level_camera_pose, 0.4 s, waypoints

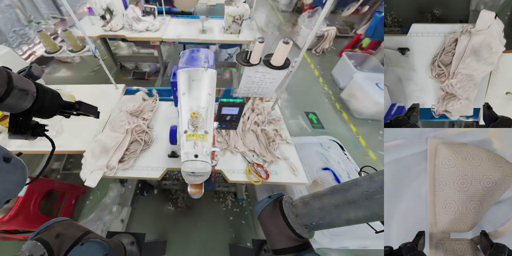R 718 852 140, 0 100 0, 23 0 97, 78. L -350 346 311, 1 88 47, -100 -1 6, 88. Camera 754, -3 81 59, 100 3 0
R680713285500600500523500597078 L412587328501588547400499506088

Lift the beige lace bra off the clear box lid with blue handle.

R679714285500600500523500597078
